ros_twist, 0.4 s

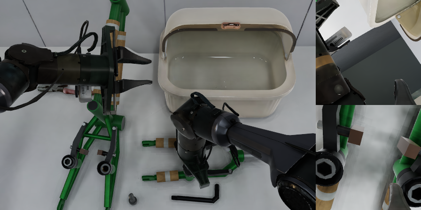R 314 -35 76, 0 0 -100, -94 -33 0, 36. L 410 61 310, 26 -86 -44, 87 2 50, 33. Camera -13 -8 852, 54 6 -84, 3 -100 -5

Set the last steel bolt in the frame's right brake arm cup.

right_twist: {linear: {x: 0.001, y: -0.002, z: 0.040}, angular: {x: -0.02, y: -0.02, z: 0.95}}
right_gripper: {position: 0.036}
left_twist: {linear: {x: 0.000, y: 0.000, z: 0.000}, angular: {x: 0.00, y: 0.00, z: 0.00}}
left_gripper: {position: 0.034}
